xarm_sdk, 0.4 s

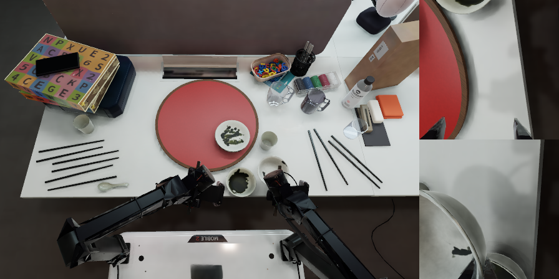R 214 -242 105, 46 -6 -89, -88 8 -46, 6. L 209 23 146, 32 -22 -92, -91 21 -36, 50. Camera 3 1 1024, 39 -2 -92, -2 -100 1
right.set_servo_cartesian([214.5, -242.4, 104.5, -152.5, -0.7, -95.7])
right.set_gripper_position(56)
left.set_servo_cartesian([209.1, 22.6, 145.6, -158.7, -7.7, -106.0])
left.set_gripper_position(482)

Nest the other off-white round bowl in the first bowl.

right.set_servo_cartesian([203.9, -199.6, 109.9, -153.4, -0.7, -82.5])
right.set_gripper_position(0)
left.set_servo_cartesian([217.6, 60.2, 138.7, -161.9, -9.6, -88.9])
left.set_gripper_position(556)
